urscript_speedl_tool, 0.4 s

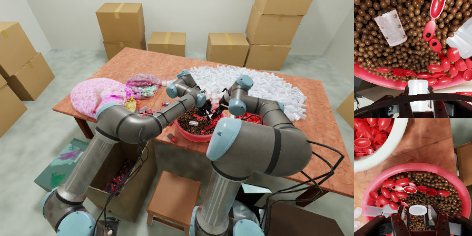R 234 770 753, -28 94 22, -61 0 -79, 54. L 209 801 770, 56 71 -43, 61 0 79, 35. Camera 952, 0 73 69, 100 0 0

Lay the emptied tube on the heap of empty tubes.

speedl(in_tool([-0.008, -0.001, 0.016, 0.01, 0.01, 0.00]), a=5) # right
rq_move(208) # right
speedl(in_tool([0.000, 0.000, 0.000, 0.00, 0.00, 0.00]), a=5) # left
rq_move(209) # left
